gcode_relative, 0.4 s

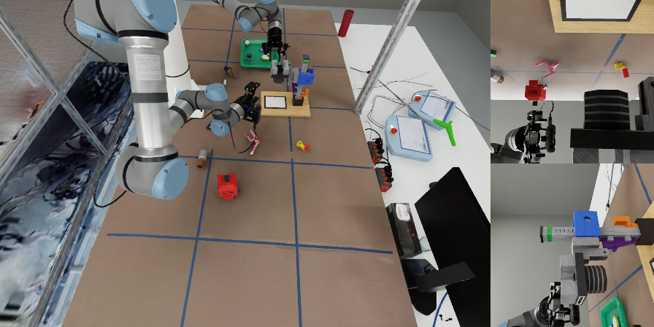R 416 -165 236, 47 88 -10, -3 -10 -100, 72. L 495 69 254, 3 -96 -26, 100 3 0, 43. Camera 410 -1103 1005, -3 57 -82, 100 6 1

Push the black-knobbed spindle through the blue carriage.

T1 G91 G1 X0.0 Y0.0 Z0.0 A0.0 B0.0 C0.0 S72.3
T2 G91 G1 X0.1 Y9.4 Z2.0 A0.0 B0.0 C0.0 S43.2
